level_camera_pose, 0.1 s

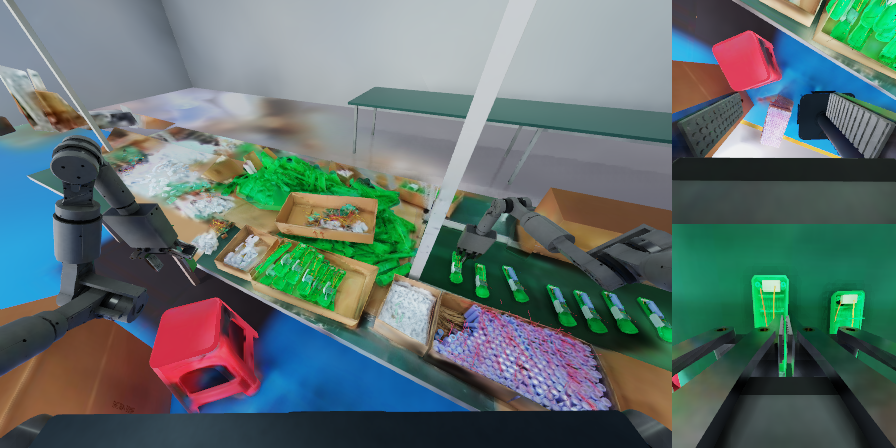R 519 739 612, 8 98 16, 91 0 -42, 2. L -420 479 373, 2 100 2, 100 -2 -2, 81. Base. Camera 774, 0 66 75, 100 1 0
R630685403508598516591500458002 L395620343502600502600498498081 B500500500

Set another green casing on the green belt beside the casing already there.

R629689402508599515590499457000
